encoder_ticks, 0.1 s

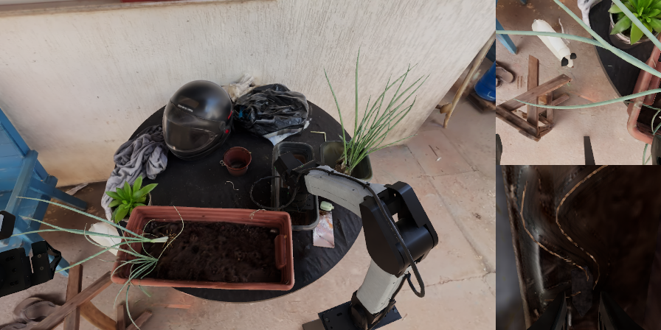R joints 11 106 68 -47 4 33, 341 -255 35, 11 -5 -99, -38 -93 0, 23. L joints 13 77 98 -84 6 11, 274 356 310, 47 1 -88, 1 -100 -1, 98. Camera 37 -3 800, 55 -17 -82, -30 -95 0
2173,3249,2822,1516,2093,2427,23,2195,2923,3165,1093,2111,2174,98

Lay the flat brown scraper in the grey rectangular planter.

2173,3245,2826,1510,2094,2427,23,2195,2923,3165,1093,2111,2174,98
